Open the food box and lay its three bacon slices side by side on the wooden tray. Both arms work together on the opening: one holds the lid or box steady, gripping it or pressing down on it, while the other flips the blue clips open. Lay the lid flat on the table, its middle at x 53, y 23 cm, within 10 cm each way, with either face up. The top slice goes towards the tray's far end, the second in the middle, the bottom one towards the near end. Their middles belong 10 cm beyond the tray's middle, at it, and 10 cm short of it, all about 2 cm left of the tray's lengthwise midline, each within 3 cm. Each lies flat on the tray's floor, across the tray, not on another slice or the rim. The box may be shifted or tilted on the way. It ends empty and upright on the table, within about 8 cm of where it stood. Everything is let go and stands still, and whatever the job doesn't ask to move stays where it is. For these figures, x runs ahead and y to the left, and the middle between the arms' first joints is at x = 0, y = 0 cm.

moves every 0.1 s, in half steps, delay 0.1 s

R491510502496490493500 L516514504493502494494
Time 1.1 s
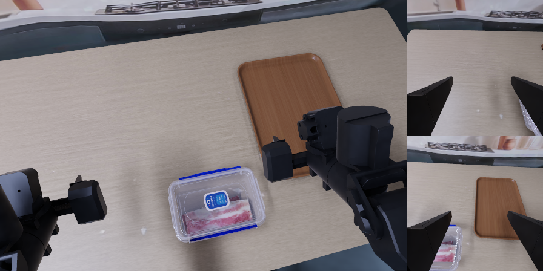C565 R546629313483565574597499524086 L438627287483565574597500522087

R483522504491480486500 L531528507484504490495
R468540507486462474487 L559552512471506483490
R457550510481450469487 L579568514462506479491
R453560510479440466487 L594580512454506479484
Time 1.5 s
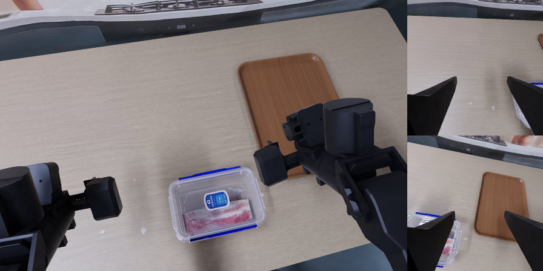C565 R540636314477575562588488546069 L448637289493578562598493519067

R451562507479436468495 L599584507449506480491
R450562505480434473485 L603584499448506486483
R448564504481432477500 L599584496449504490492
R448566502482430481484 L594578491451502497484
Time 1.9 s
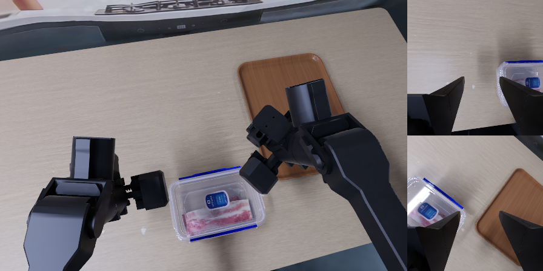C565 R531647315471587539560485579053 L466652289503594534598490518046

R449566500481430485500 L589572488452502501495
R449564498482430490484 L573558488460500505489
R451562497483432494500 L560548487468500505500
R458554494484442496488 L539532491481500504494
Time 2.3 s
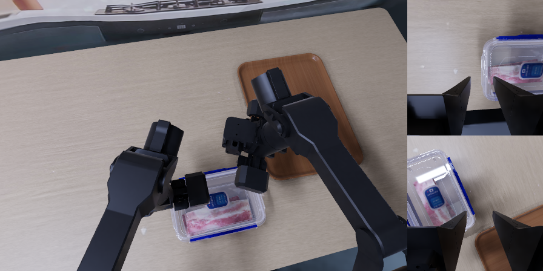C565 R521661314466593510514494599033 L483665287502600504598498519030

R466546496488452499500 L526520494487500503500
R478530499491468502493 L511508498493500503500
R484520500495476503500 L504502501
R494508501498490501500
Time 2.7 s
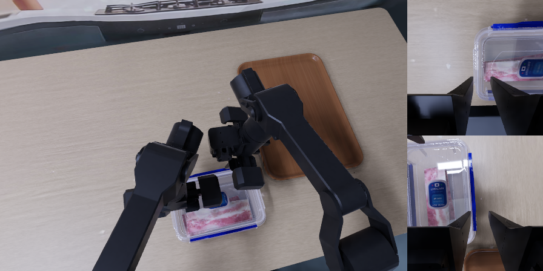C565 R515669313465593491484503599025 L487669286499600496598502519025

hold
hold
hold
R496498501 L498512501502498499500
R495498505500498500500 L493526503
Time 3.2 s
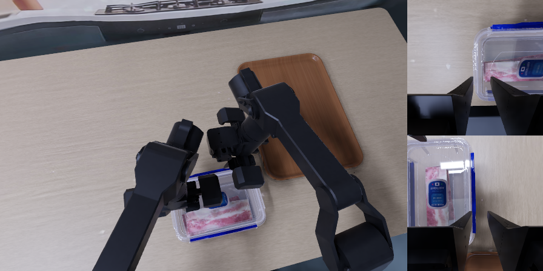C565 R514670313465593490481504598023 L487670286499600496598502519025

R495500505 L496530501
R495500503 L498526501
R495500503 L498524500
R495500503 L500520502
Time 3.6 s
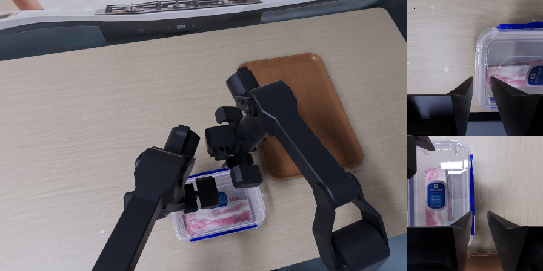C565 R513670314465593489480504598023 L486675286500600497598501521025

L500512500500498500475
L499506498498498501475
L499504498498500501486
L499506498498500501489
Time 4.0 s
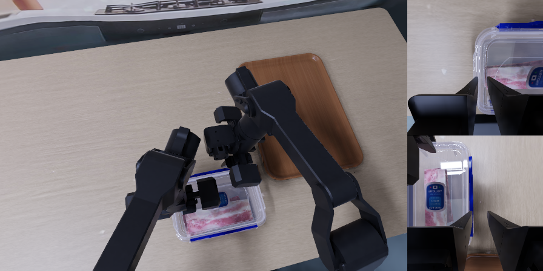C565 R513670314465593489480504598023 L486676286501600498598500521012

L499506498500500502489
L499506498498500500489
L497506497
L497506497
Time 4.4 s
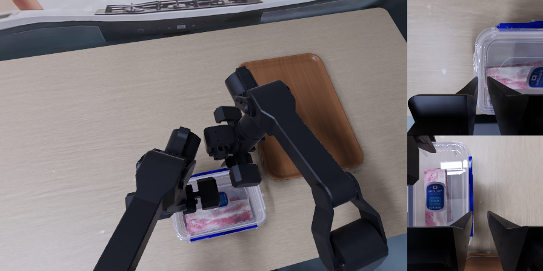C565 R513670314465593489480504598023 L486676286501600498598500521012

L499506498
L499506498
L499506498
L499506498
L499506498
L499506498
L499504498
L499506498
L499506498
L499506498
L499506498
L499504498
R497508497502496500500 L499504498
R493516494500492500500 L499506498
R495520495 L499506498
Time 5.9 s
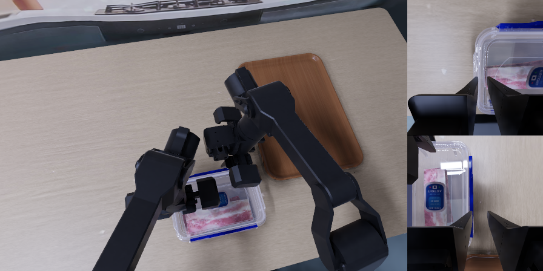C565 R512672314465593489478504597023 L486676286501600498598500521012

R499520498 L499506498
R500522498 L499506498
R500524500 L499506498
R500518500 L499506498
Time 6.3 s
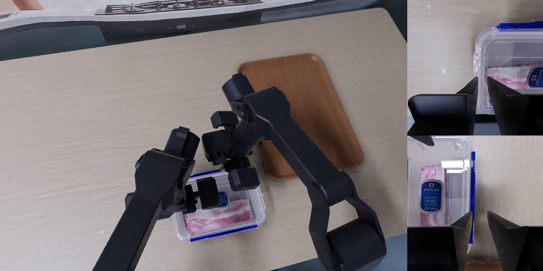C565 R512675313465593489477503597023 L486676286501600498598500521012

R498516500 L499506498
R499512504 L499504498
R498512508 L499504498
R498510510 L499506498
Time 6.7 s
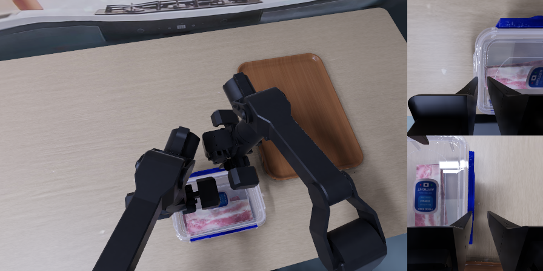C565 R512675315464593490477501597023 L486676286501600498598500521012

R495508511 L499506498
R497498512 L499506498
R495490513 L499506498
R506470491 L499504498
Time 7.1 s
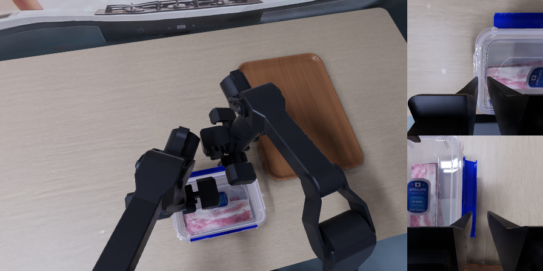C565 R511676317465593488477504597023 L486676286501600498598500521012

R515452469 L499504498
R535464420 L499506498
R550488380 L499506498
R542504362 L499506498
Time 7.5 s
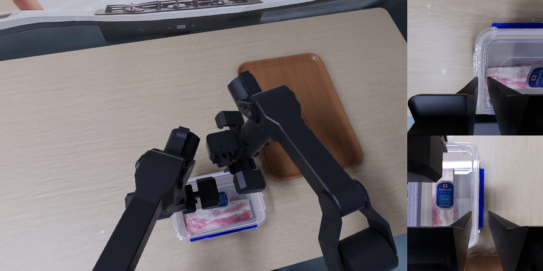C565 R517670303465593488477504597023 L486676286501600498598500521012

R528504361 L499506498
R518506379 L499504498
R515506399 L499506498
R510504432 L499506498
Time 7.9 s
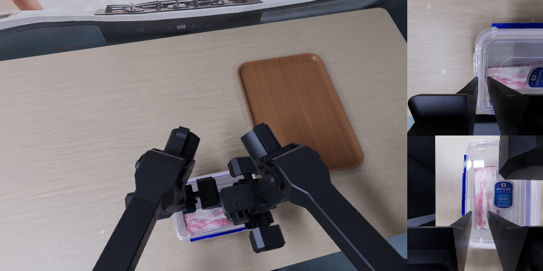C565 R521670281465593488476504597023 L486676286501600498598500521012

R507502454 L499504498
R505500481 L499506498
R502502492 L499506498
L499504498
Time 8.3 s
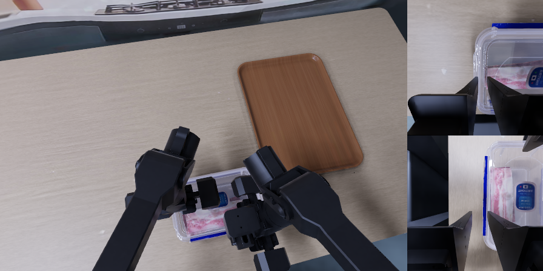C565 R522670273465593488476503597023 L486676286501600498598500521012

L499506498
L499506498
L499506498
L499506498
L499506498
L499506498
L499506498
L499506498
L499506498
L497506497
R498506500500504498500 L499506498
R492512498502508500500 L499506498
R494518499 L499506498
R498520500 L499506498
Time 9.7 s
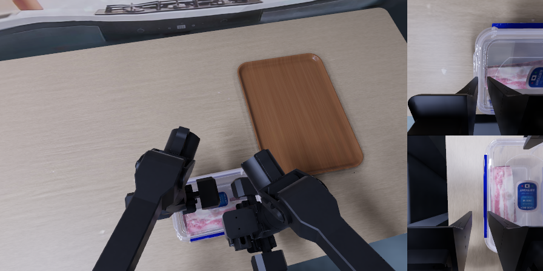C565 R521671273465593490480503598023 L486676286501600498598500521012

R500520500 L499506498
R500522498 L499506498
R500518498 L499506498
R500512498 L499506498
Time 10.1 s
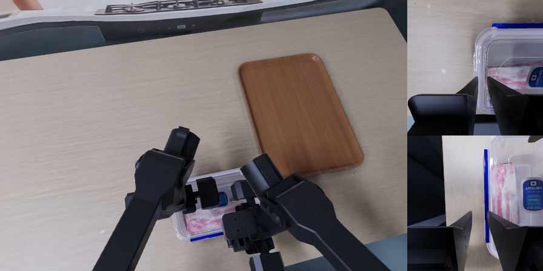C565 R521675273465593491480502598023 L486676286501600498598500521012

R502508490 L499504498
R504506484 L499504498
R505506481 L497506497
R505506479 L499506498
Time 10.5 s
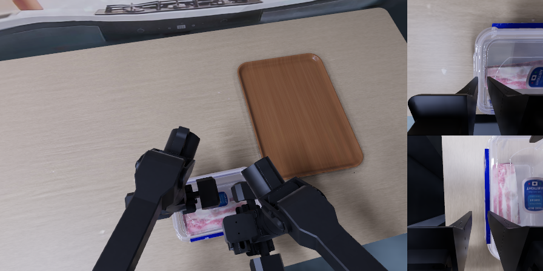C565 R521675272464593493480500598023 L486676286501600498598500521012

R505500481 L499506498
R504494484 L499506498
R502476490 L499506498
R502464490 L499506498
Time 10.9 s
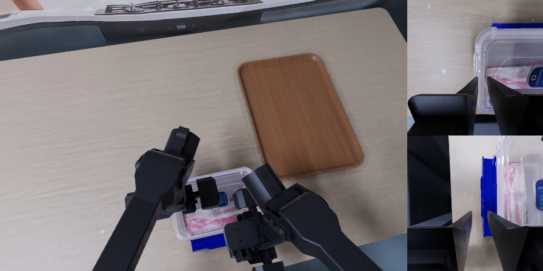C565 R522674268465593491480502598024 L486676286501600498598500521012

R501466494 L499506498
R500474498 L499506498
R500486500 L499506498
R500496500 L499504498
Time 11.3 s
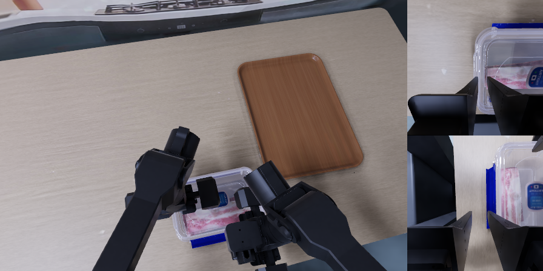C565 R522669267465593491480502598024 L486676286501600498598500521012

L499506498
L499506498
L499504498
L499506498
L499506498
L499506498
L497506497
L499504498
L499506498
L499506498
L499504498
L499490498501500494490
L499476498503500486490
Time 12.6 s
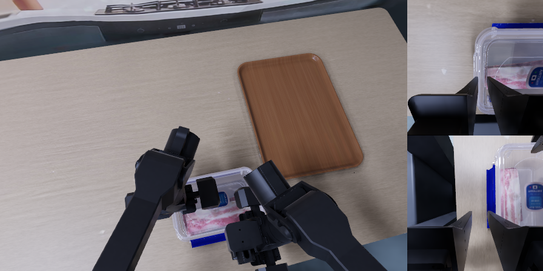C565 R522669267465593491480502598024 L486676286501600498598499521012

L500462498503500480490
L504452501505502479490
L504452501504500484490
L502456500502500490490
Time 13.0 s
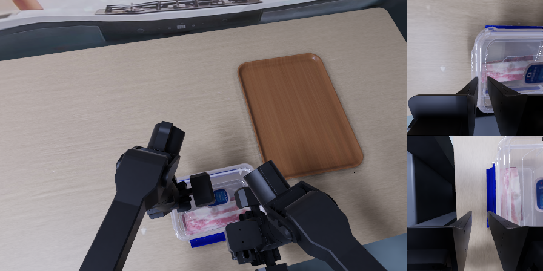C565 R522669267465593491480502598024 L486667287514599500597486521011

L500476500
L498492500
hold
hold
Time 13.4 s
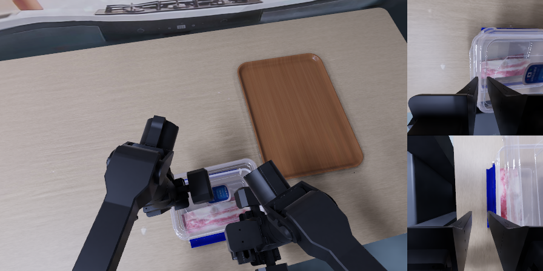C565 R522669267465593491480502598024 L486664286516599500596484522011

hold
L482500506
L462502514501498502490
L428502526503492505490
L406502534503492507490
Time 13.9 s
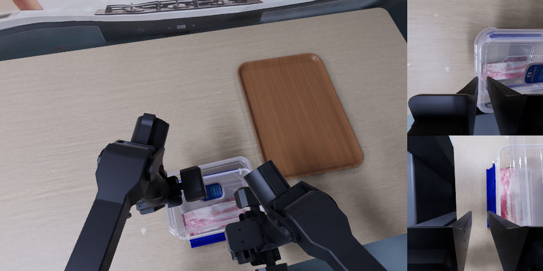C565 R522669267465593491480502598024 L481665288516599501596484522011

L388502540501490506490
L384502541501490506490
R496500528502500492500 L382502540503490507490
R490500553503500486500 L381504542503492507490
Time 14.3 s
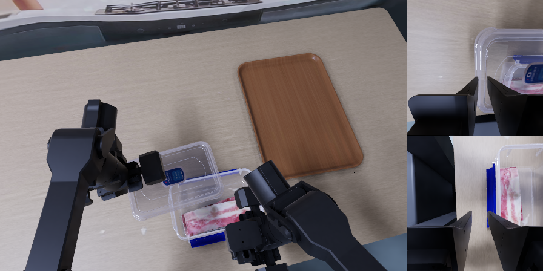C565 R522669269466594490480503598024 L456666297511599503595488530011

R485502581505500481492 L381504542503492507490
R485504591505500479492 L381504542503490507490
R488504571504498482494 L386520539501490506490
R493502548503500488500 L393536537500490502490
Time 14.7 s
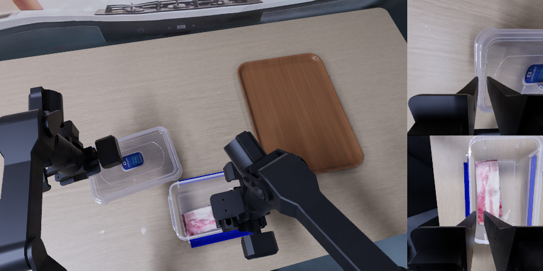C565 R520669283478597493480503598014 L435667305507600505593491535011

R497500522501500494500 L426562526499494496490
R500500508 L453576516498496491490
L477566509498498491490
L486548505497498493490
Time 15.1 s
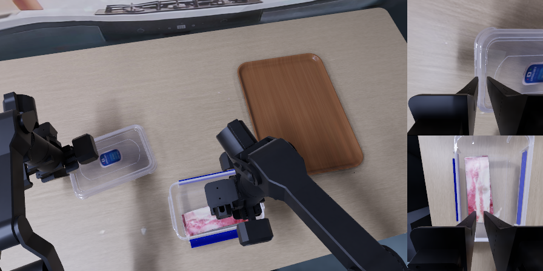C565 R519670287482598493480503598011 L421682309511599503591489539011

L493536504
L495534503499500496490
L496532501
L496528501499500496490
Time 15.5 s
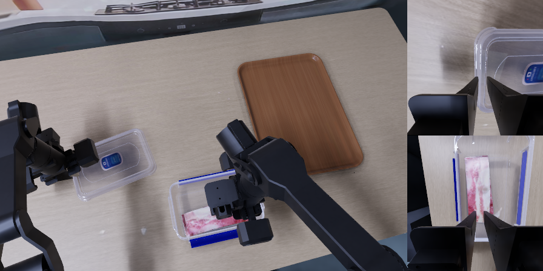C565 R519670287482598493480503598011 L420688310513599503591487540011

L498516501499500498519
L500504500498500500519
L500500500500500500518
hold
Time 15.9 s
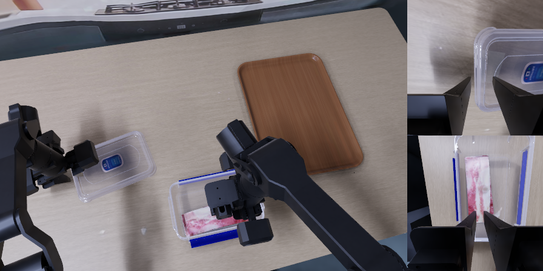C565 R519670287482598493480503598011 L420690310515599502591486540031

hold
hold
hold
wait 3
R494506492492500490489 L499476496503498505500
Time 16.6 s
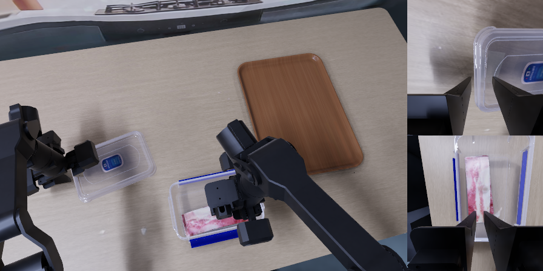C565 R519670287482598493480503598011 L420690310515599502591486540030

R489512485484498480489 L500454490506494510500
R487526476475498467500 L481424469514488518500
R488534473470498460500 L463406448519484523500
R492554473482498473500 L441412429521482525500
